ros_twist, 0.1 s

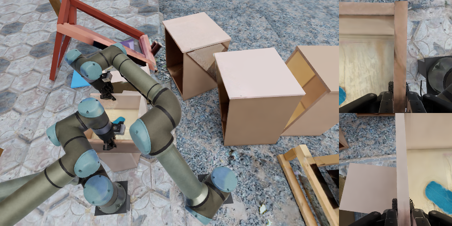R 494 250 508, -4 -34 -94, -99 11 0, 17. L 202 222 505, 0 -1 -100, -99 11 0, 16. Camera -185 -31 1308, 56 -3 -83, -8 -100 -1

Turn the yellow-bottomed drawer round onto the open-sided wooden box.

right_twist: {linear: {x: -0.004, y: 0.017, z: -0.020}, angular: {x: -0.01, y: 0.01, z: 0.09}}
right_gripper: {position: 0.000}
left_twist: {linear: {x: 0.000, y: -0.009, z: -0.019}, angular: {x: 0.02, y: 0.02, z: 0.08}}
left_gripper: {position: 0.000}
